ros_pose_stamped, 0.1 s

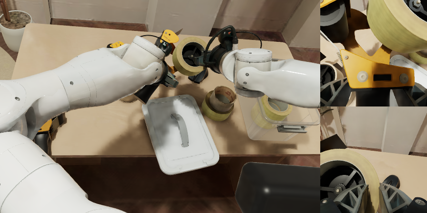R 599 -43 266, 79 15 -59, 23 -97 5, 17. L 553 92 195, 57 -32 -76, -54 -84 -4, 46. Camera -33 203 853, 57 -14 -81, 0 -99 17
right_pose: {position: {x: 0.5991, y: -0.0432, z: 0.2661}, orientation: {x: -0.883, y: -0.114, z: -0.454, w: 0.028}}
right_gripper: {position: 0.0171}
left_pose: {position: {x: 0.5531, y: 0.0922, z: 0.1955}, orientation: {x: 0.898, y: -0.270, z: 0.338, w: 0.078}}
left_gripper: {position: 0.0457}

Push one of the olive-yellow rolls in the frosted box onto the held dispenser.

right_pose: {position: {x: 0.6012, y: -0.0450, z: 0.2613}, orientation: {x: -0.884, y: -0.113, z: -0.453, w: 0.025}}
right_gripper: {position: 0.0000}
left_pose: {position: {x: 0.5528, y: 0.0918, z: 0.1955}, orientation: {x: 0.898, y: -0.270, z: 0.338, w: 0.079}}
left_gripper: {position: 0.0008}
